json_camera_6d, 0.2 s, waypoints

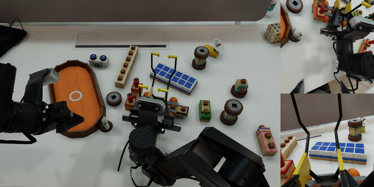R 49 25 763, 27 -77 58, 96 19 -21, 54. L -152 61 569, 58 11 81, 81 -15 -56, 43. Camera 698, -2 -61 -79
{"right": {"position": [0.049, 0.025, 0.763], "rotation": [-0.047, -0.615, -0.787, 0.960, 0.189, -0.205], "gripper": 0.054}, "left": {"position": [-0.152, 0.061, 0.569], "rotation": [-0.055, -0.982, 0.178, 0.813, -0.148, -0.563], "gripper": 0.043}}

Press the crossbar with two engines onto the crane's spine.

{"right": {"position": [0.054, 0.036, 0.772], "rotation": [-0.012, -0.595, -0.803, 0.953, 0.235, -0.189], "gripper": 0.040}, "left": {"position": [-0.152, 0.061, 0.569], "rotation": [-0.054, -0.982, 0.179, 0.812, -0.147, -0.564], "gripper": 0.042}}
